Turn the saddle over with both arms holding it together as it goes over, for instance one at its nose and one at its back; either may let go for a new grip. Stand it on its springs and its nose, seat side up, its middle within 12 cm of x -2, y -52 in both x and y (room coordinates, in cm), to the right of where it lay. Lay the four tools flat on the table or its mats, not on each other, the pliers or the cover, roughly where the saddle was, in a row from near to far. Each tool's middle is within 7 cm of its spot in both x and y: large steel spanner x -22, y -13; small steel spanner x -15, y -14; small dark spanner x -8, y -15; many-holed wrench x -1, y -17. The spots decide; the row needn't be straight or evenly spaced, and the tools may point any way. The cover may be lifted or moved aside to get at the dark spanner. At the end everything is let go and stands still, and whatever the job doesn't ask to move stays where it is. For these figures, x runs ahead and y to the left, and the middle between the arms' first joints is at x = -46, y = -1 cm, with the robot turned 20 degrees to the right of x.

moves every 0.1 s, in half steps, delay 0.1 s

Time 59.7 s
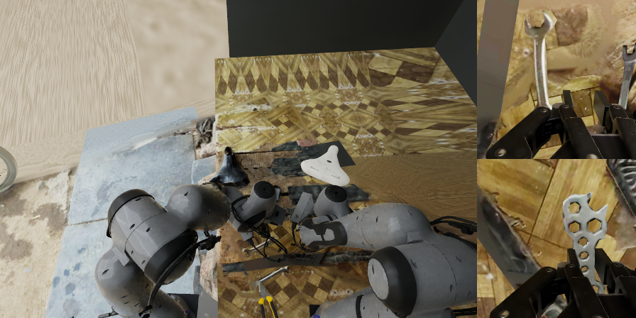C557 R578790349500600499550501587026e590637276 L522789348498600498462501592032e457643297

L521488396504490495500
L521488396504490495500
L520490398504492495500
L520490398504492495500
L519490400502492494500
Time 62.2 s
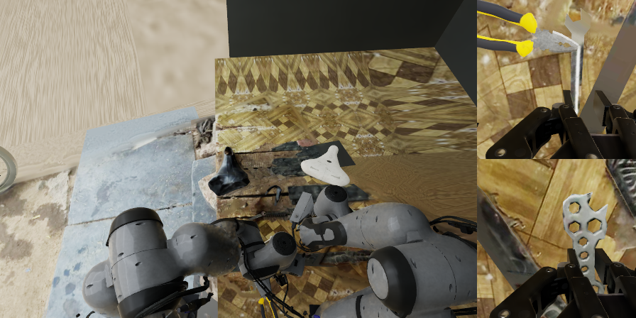C557 R578790349500600499550501587026e590637277 L532788308499600499457500590032e456640282

L498496495
hold
hold
L504502500
L504502500
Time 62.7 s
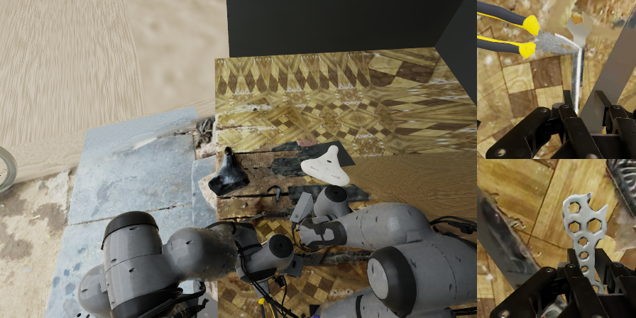C557 R578790349500600499550501587026e590637277 L532787307500600500456500590032e456639281

L504502500
L504502500
L504502500
L504502500
L504502500
L504502500
R475498514500490500490 L500524500
R447498528500480500490 L494544500
R423496540501472498490 L489562500
R434498540501476498490 L486558503
R432502546499474497490 L487554505
R431504547496472498490 L490546509
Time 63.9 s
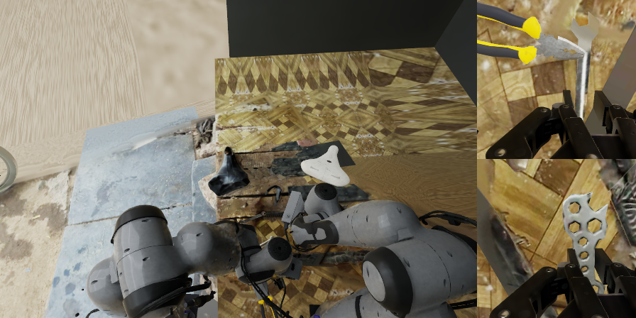C557 R567789353499600501537499593026e587637280 L531794306501600499456501590032e459641286

R422504554496470498490 L493542508
R436504545497476497490 L494532509
R432506544495474496490 L498528506
R431506543495472496490 L500524506
R422502548493468497490 L501522507
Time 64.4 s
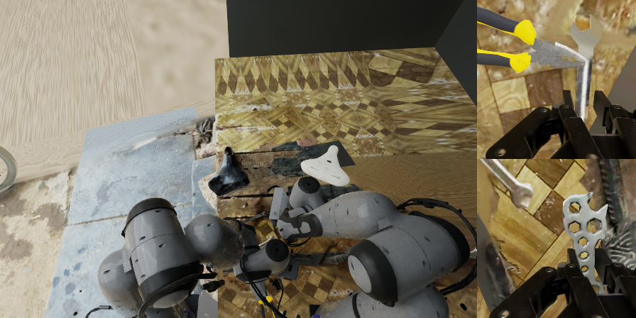C557 R554789360499600503521498598026e581639286 L530800307500600499456501590032e463643291

R436502541493476497490 L501518507
R433504542493474497490 L501514507
R431504543493472495490 L500512506
R420504547495470496490 L500512506
R435504538495476496490 L500510506
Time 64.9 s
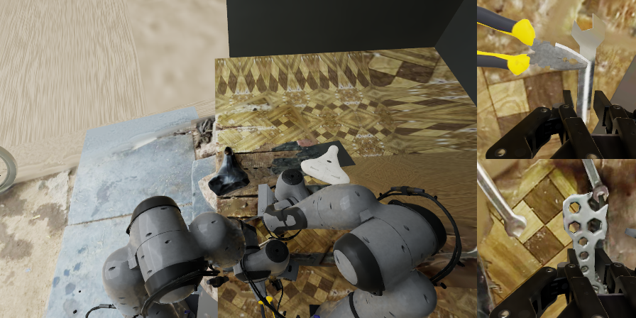C557 R541788368498600503503497600026e576641292 L530801307500600499456501590032e465644292

R431506541493474495490 L500510506
R431506543493472495490 L501508507
R422504548493468495490 L501508507
R436504541493476495490 L501508507
R433508542493474495490 L500506506
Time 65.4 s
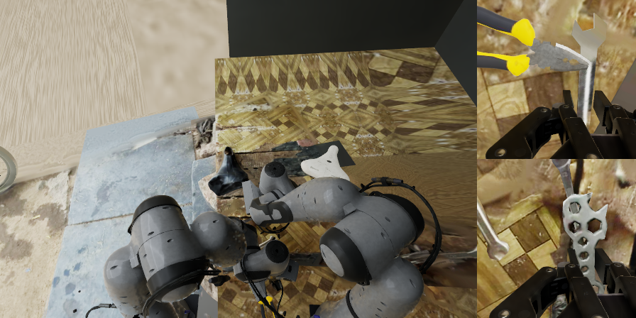C557 R527788375498600502485497599026e570644298 L530802307500600499456501590032e466645293

R432510546493472495490 L500506506
R424510549495468496490 L498504504
R438510542496476494490
R449536535496482494490
R459560531494486493490
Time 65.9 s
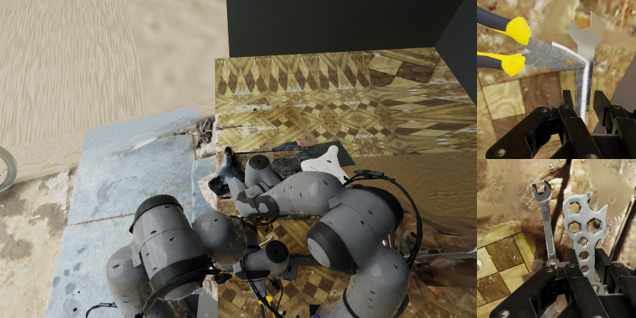C557 R514789381497600502470497595026e564649304 L530803307500600500456501590032e466645293

R464578531494486493490
R476576527496490494490
R485566522498494495490
R492548519 L500500500500498500468
R498534514 L500500500500498500468
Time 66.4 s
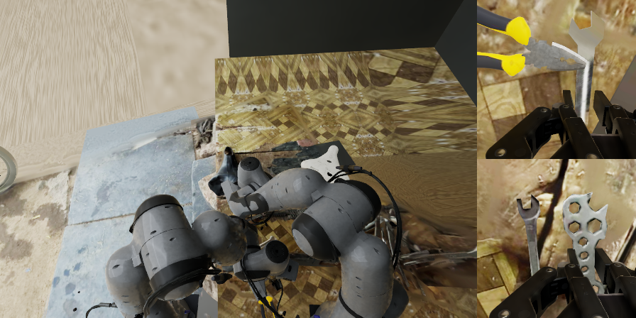C557 R510800383498600500465500594026e559655311 L530803308500600500456501590028e466645293

R499520513 L501500498500498500471
R500512511 L499500497500500500481
R501508509502498496515 L499500497500500500483
R501506509500498496515 L498500499500500500483
R501506509500498496515 L498500499500500500483
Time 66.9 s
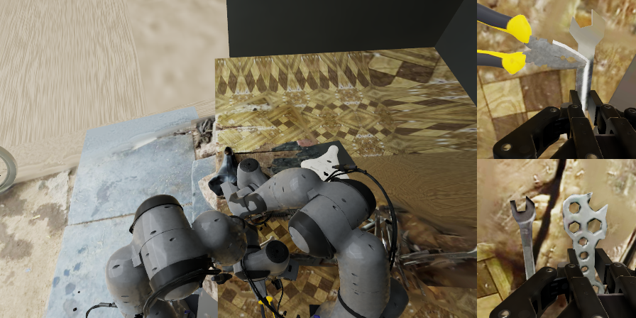C557 R509802384498600500465500594033e557657313 L531803308500600500455500589017e466645293

R503508508500498496509
R507508505
R508506501
R509502499
R507498499
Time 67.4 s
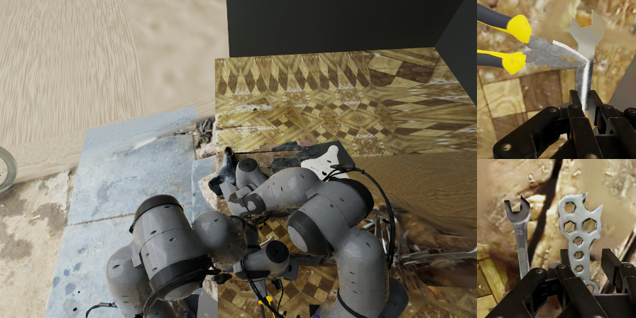C557 R509803385499600500463500593042e557658314 L531803308500600500455500589017e466645293

R503496499
R501496498
R499498497
L495500502500508500490
L491498507500514500490
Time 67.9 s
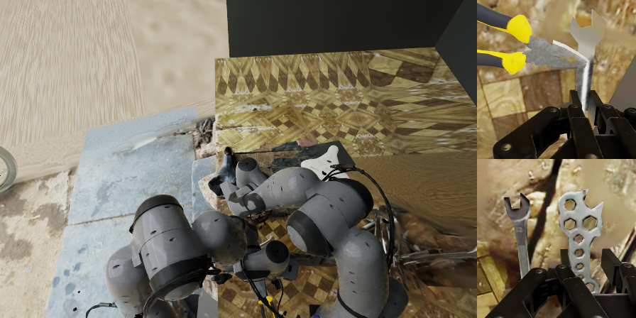C557 R510803385500600500464500593042e557658313 L531803308500600500455500589017e466645293

R504468500 L489498511500518500490
R511438500 L488498513500522500490
R513416501 L486496514499522502490
R531404504 L486490514499518502490
R547404506 L487482512499514502490
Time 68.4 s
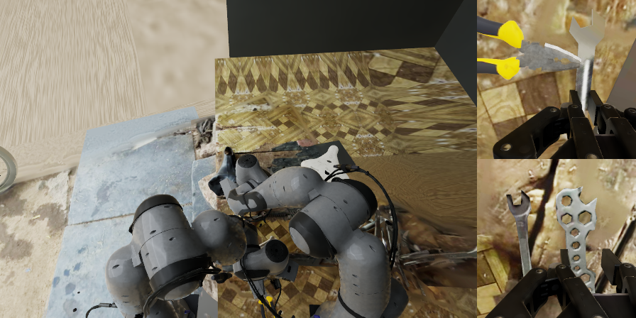C557 R510795386501600500465501594042e559655311 L530803308501600500464501593017e466645293

R560414507 L489476511499510502490
R578430506 L484454513501506503490
R588442506 L481430516
R591452505 L475416518
R593454506 L476426516
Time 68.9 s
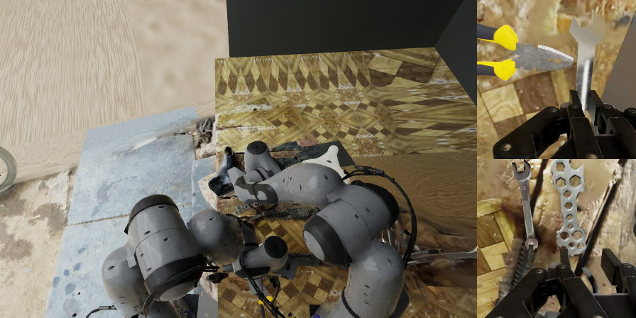C557 R522782391501600500467501594042e566649305 L530799310501600498466502594017e463643292

R592456507 L476446512504504502490
R588456506500494504500 L478466506
R588456508500494504500 L481480503
R586456507500496504500 L486486503
R580460505 L490486504
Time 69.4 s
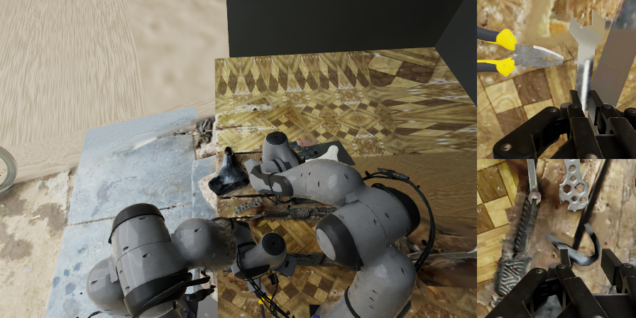C557 R539775396502600500467501594042e572646302 L528793311501600500467501594017e457640285

R557470497500496504500 L494486504
R547474496500494504500 L497488503
R539478494498494504500 L497492501
R536480495498494504500
R534480497500494504500
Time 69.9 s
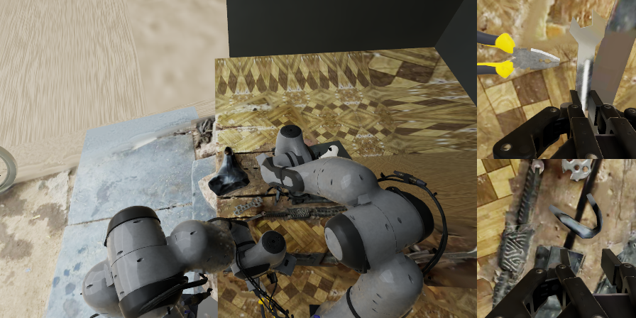C557 R549771398502600500467501594042e576644300 L527791311500600500468500595017e456640284

R529482497500494504500
R523484496500494504500
R521486496500496504500
R519486495500496504500
R519486495500496504500
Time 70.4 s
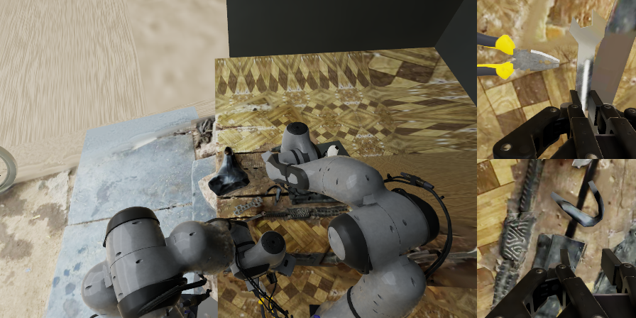C557 R553769399502600500467501594042e577643299 L526791311500600500468500595017e456640283

R517486494500494504500
R513488495500494504500
R507490492500494504500
R503492493500496504500
R501494492500496504500
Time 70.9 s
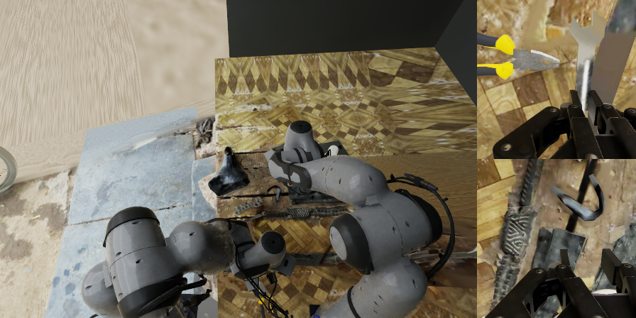C557 R555768399502600500466501594042e578643299 L526791311500600500468500595017e456640283

R501494492500496504500
R501494492500496504500
R501494492
R499496491
R497498492
R493500495
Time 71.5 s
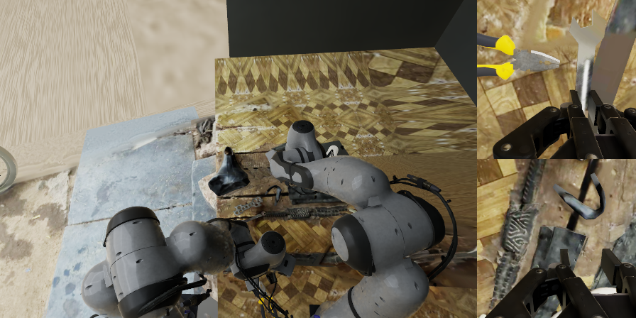C557 R556767399501600500465500594042e579643298 L526792311500600500468500595017e456640284

R494502498
R496502500 L504500502
R497502503 L504500502
R498502504 L504500502
R500502504
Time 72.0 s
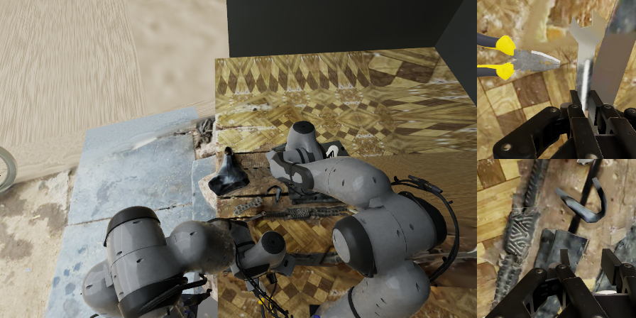C557 R555767398500600500465500594042e579642297 L527792311500600500468500595017e456640284

R500502504
R500502504
R500502504
R498502504
R498502504
R498502504
R498502504 L492498529
R498502504 L487498559500496500490
L480498585
L482500575500496500490
L482500577
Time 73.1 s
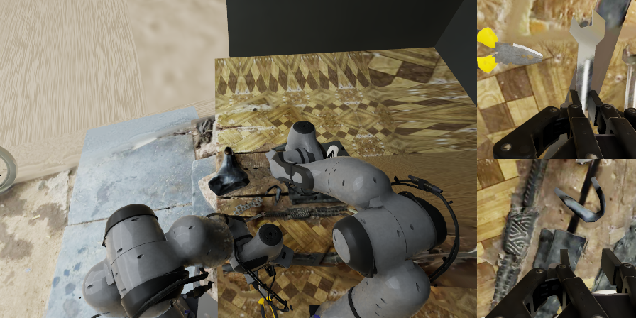C557 R555767398500600500465500594042e579642297 L525791321501600500465500594017e456640286

L482500577499498502490
L480500587499498502490
L481500572
L479502573500498504490
L478502575498498506490
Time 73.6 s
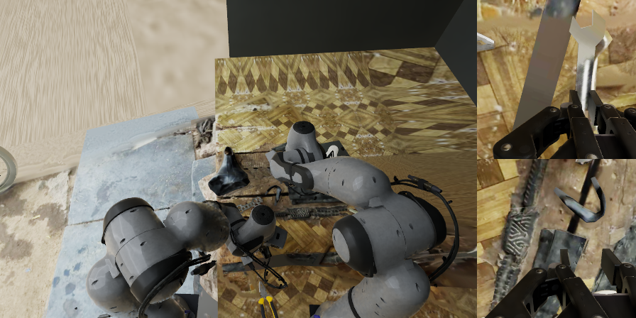C557 R555767398500600500465500594042e579642298 L522791335503600501461501592017e455641292

L476500585498498506490
L480500570
L482522566498500506490
L482542560
L483556558498500506490
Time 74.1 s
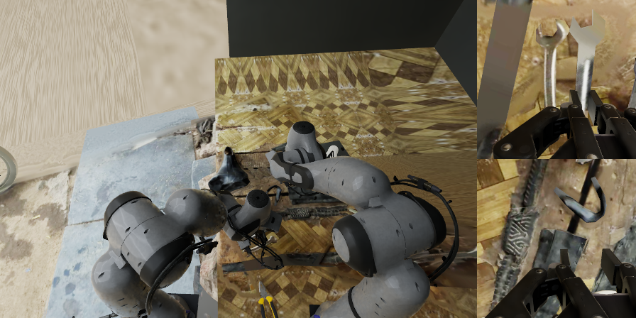C557 R555767398500600500465500594042e579643298 L518792349502600501458500591017e456643298

L490556541
L498552525
L504540510
L506528502
L506516502
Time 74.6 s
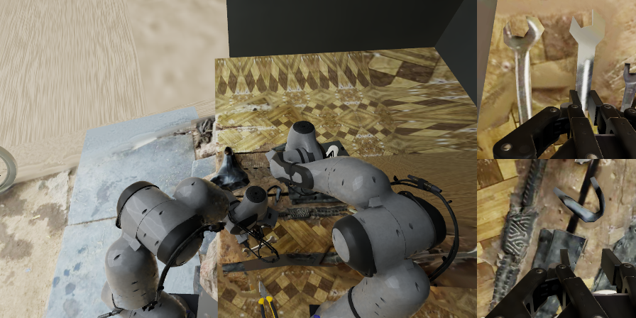C557 R555767398500600500465500594042e579643298 L517801354500600499458501591017e459647307

L504508502
L504502502502500501515
L503500499502500501515
L503498499502500501515
L501498498502500501508
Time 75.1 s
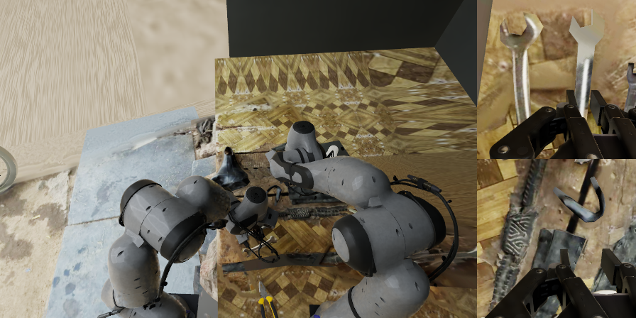C557 R555767398500600500465500594042e579643298 L517802354501600499458501591032e460648308

hold
hold
hold
hold
hold
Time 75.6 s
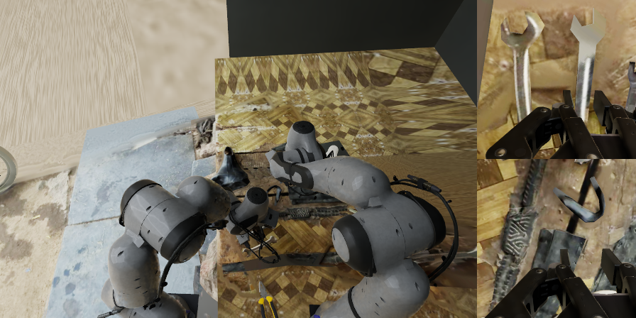C557 R555767398500600500465500594042e579643298 L517802354500600500458500591032e460648307

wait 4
L492454499
L484408498
L450378495
L414364489
L390384483
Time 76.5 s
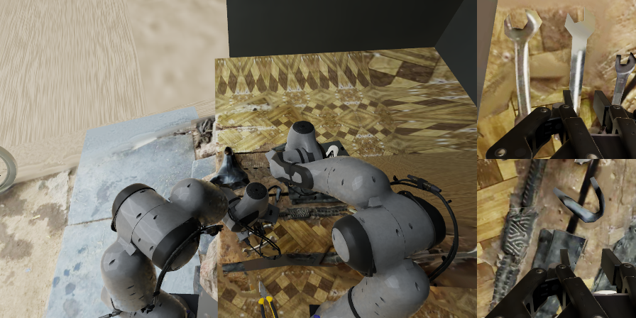C557 R555767398500600500465500594042e579643298 L515791356501600500457500590032e455644300

L380408477
L388434474
L413456475
L427466479
L438472481
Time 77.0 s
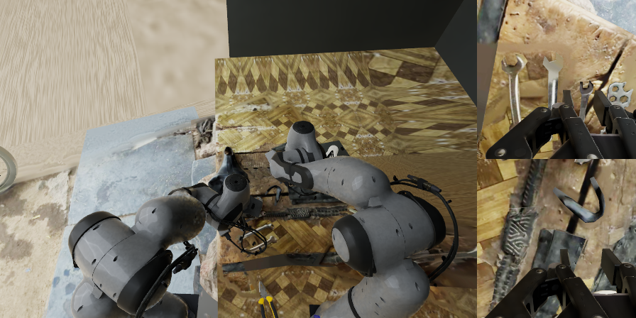C557 R555767398500600500465500594042e579643298 L498778355500600502457499590032e445637282

L444474484
L450476484
L458478487
L465482486
L469484487
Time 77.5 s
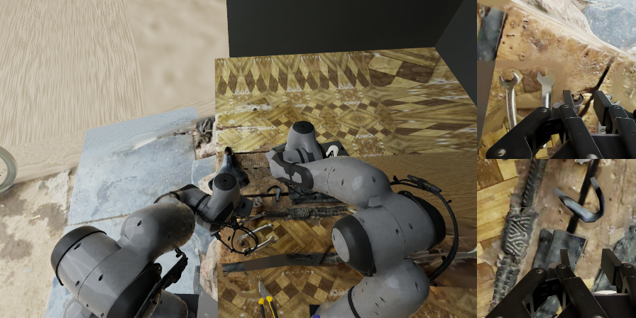C557 R555767398500600500465500594042e579643298 L491775354500600502457498590032e442637276

L471486486
L470486488
L470486488
L477488488
L483492489
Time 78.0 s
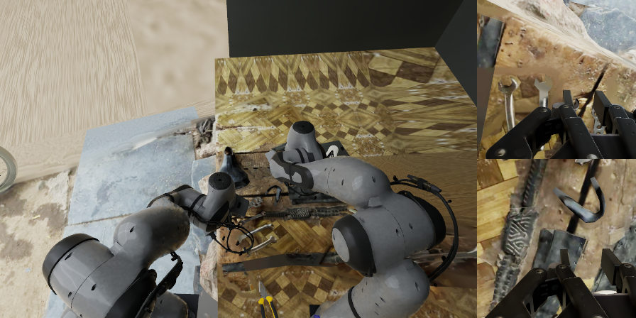C557 R555767398500600500465500594042e579643298 L488773354500600502457498590032e440636273

L487494488
L490496487
L491496490
L491496490
L492496493
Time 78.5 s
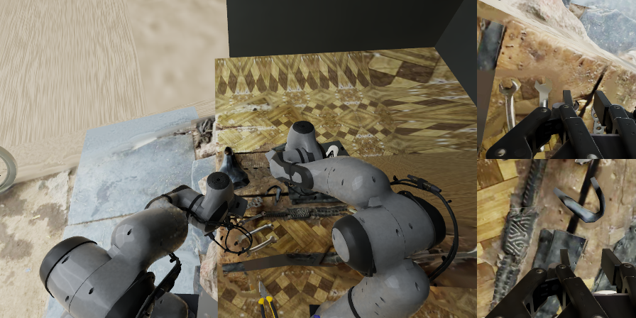C557 R555767398500600500465500594042e579643298 L487773353500600501458499591032e439636271

L494496493
L498498495
hold
hold
hold
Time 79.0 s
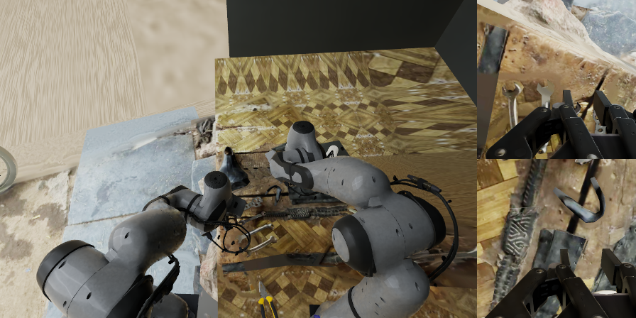C557 R555767398500600500465500594042e579643298 L486772352500600500458500591032e439636270

hold
hold
hold
hold
hold
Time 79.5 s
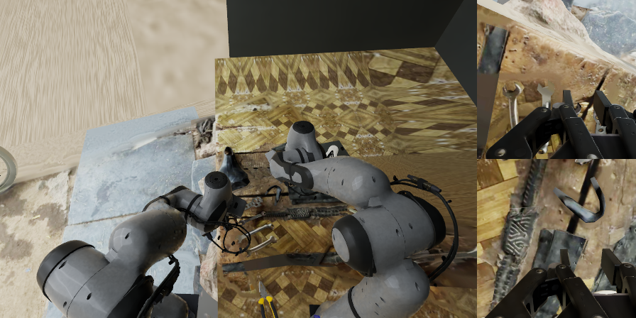C557 R555767398500600500465500594042e579643298 L486772352500600500458500591032e439636270

hold
hold
hold
hold
hold
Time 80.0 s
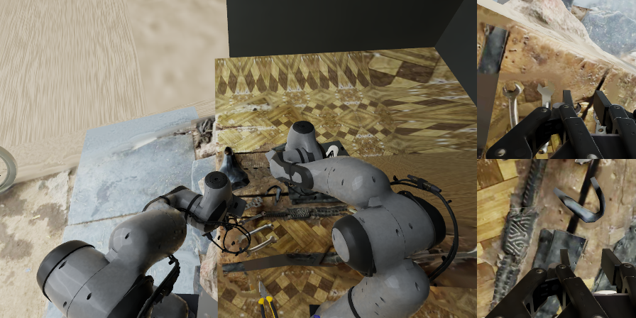C557 R555767398500600500465500594042e579643298 L486772352500600500458500591032e439636270

hold
hold
hold
hold
hold
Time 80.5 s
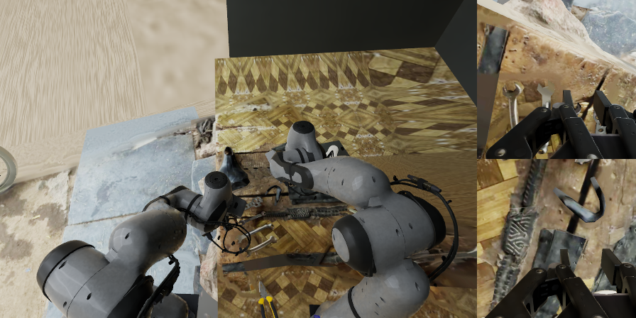C557 R555767398500600500465500594042e579643298 L486772352500600500458500591032e439636270

done
